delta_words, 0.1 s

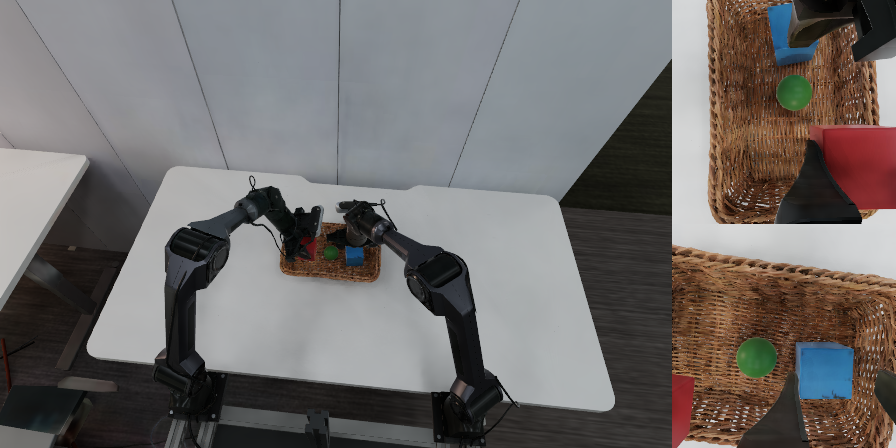R 63 952 586, -1 97 26, 100 -1 5, 62. L -73 934 564, 41 91 -4, -10 0 -99, 50. Camera 1059, 1 82 57, 100 -1 0

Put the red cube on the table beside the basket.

R right 0 open 1 L right 12 up 1 near 32 tipaway 1 ccw 1 tipright 1 close 42
